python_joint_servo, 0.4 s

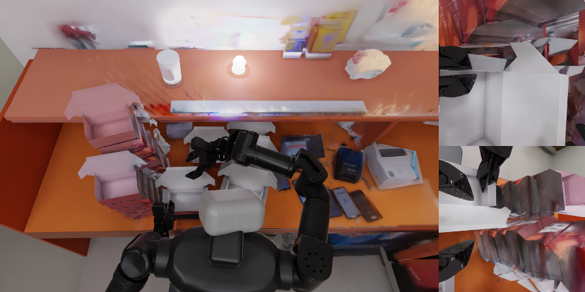R joints -85 -17 84 -92 -58 43 32, 416 194 257, -8 70 -71, 99 12 1, 69. L joints 54 23 3 -144 33 24 28, 301 273 109, 82 9 -56, 13 -99 4, 4. Camera -101 19 1321, 52 3 -85, 9 -100 2
right.servo_j([-1.476, -0.288, 1.474, -1.613, -1.012, 0.754, 0.559])
right.gripper.move(0.069)
left.servo_j([0.943, 0.409, 0.052, -2.520, 0.568, 0.416, 0.485])
left.gripper.move(0.004)

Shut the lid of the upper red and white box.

right.servo_j([-1.446, -0.262, 1.499, -1.559, -0.979, 0.713, 0.570])
right.gripper.move(0.070)
left.gripper.move(0.000)
